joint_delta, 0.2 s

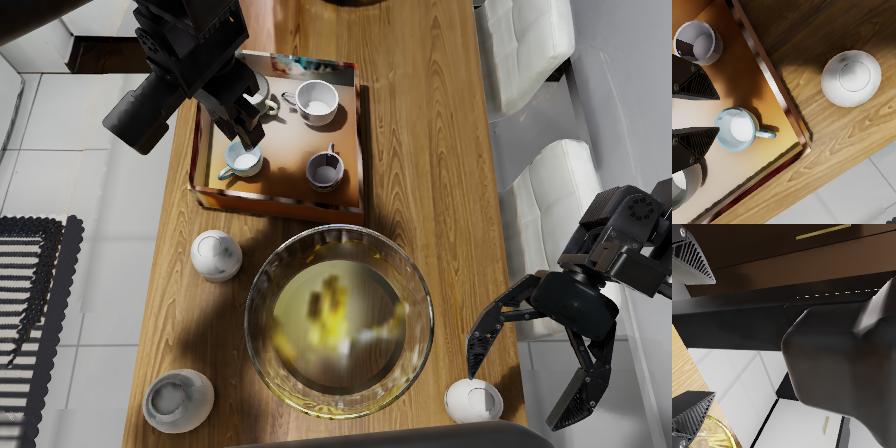R joints -74 -73 103 -111 -47 -32 93, 151 -186 154, -78 50 -37, 54 84 0, 92. L joints -114 18 -117 -63 -57 -76 -9, 518 132 134, 8 -4 -100, 61 79 2, 25. Camera 146 8 714, 37 -1 -93, -1 -100 1

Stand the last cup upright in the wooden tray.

R500500500500500500500501 L490499503502502495503501
